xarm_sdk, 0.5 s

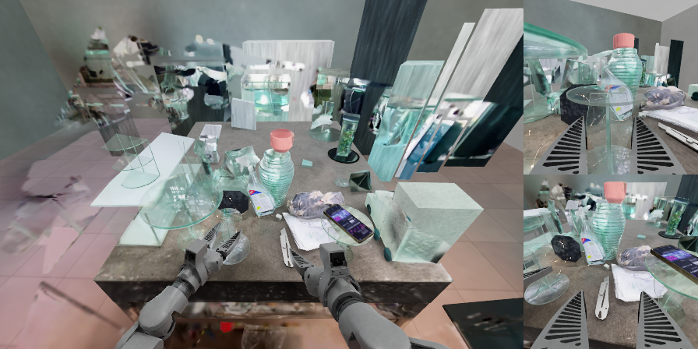R 440 -111 160, 86 12 -49, 14 -99 0, 92. L 571 150 100, 91 -40 -11, -40 -92 0, 78. Base. Camera 57 24 725, 81 0 -59, 0 -100 -1
right.set_servo_cartesian([439.5, -111.0, 159.8, 179.8, -60.5, 8.2])
right.set_gripper_position(652)
left.set_servo_cartesian([570.7, 149.9, 100.0, -178.2, -83.8, -25.5])
left.set_gripper_position(551)
base.move(0.0, 0.0, 0.0)

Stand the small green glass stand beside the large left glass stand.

right.set_servo_cartesian([484.2, -78.7, 66.7, 180.1, -61.4, 5.9])
right.set_gripper_position(664)
left.set_servo_cartesian([576.1, 152.5, 99.7, -177.6, -84.7, -25.9])
left.set_gripper_position(257)
base.move(0.0, -0.1, 0.0)
